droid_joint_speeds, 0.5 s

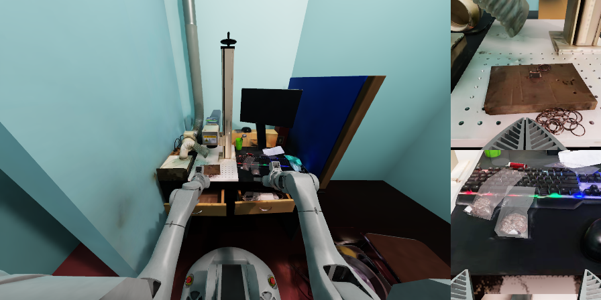R joints -65 1 0 -115 1 -72 -1, 505 -223 39, 75 1 -66, -1 -100 -2, 119. L joints 70 -4 6 -106 1 47 6, 537 170 30, 86 -1 -51, -1 -100 0, 0. Base. Camera -116 26 608, 87 1 -49, 1 -100 0

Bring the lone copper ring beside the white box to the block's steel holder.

[0.00, 0.00, 0.00, 0.00, 0.00, 0.00, 0.00, 0.01, -0.08, -0.02, 0.00, 0.19, 0.00, -0.11, 0.02, 1.00, 0.000, 0.000, 0.000]
